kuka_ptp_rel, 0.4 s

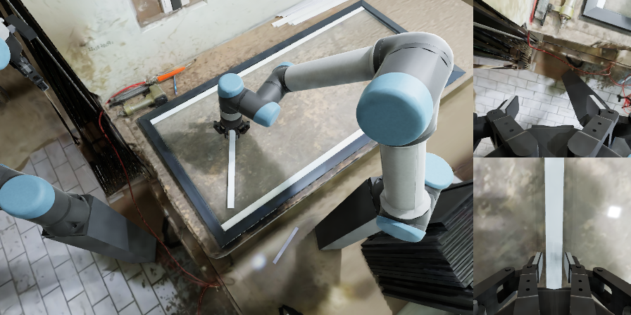R joints -128 -61 103 -133 -90 56, 267 -14 41, 1 1 -100, -8 -100 -1, 29. L joints -204 -116 115 -88 -91 18, 329 565 322, -2 -1 -100, -67 -74 2, 85. Camera -285 -7 958, 44 -2 -90, -6 -100 -1

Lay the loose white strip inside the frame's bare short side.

R: PTP_REL {A1 0.03, A2 0.05, A3 -0.04, A4 -0.01, A5 0.01, A6 0.03}
R: GRIP(29.1)
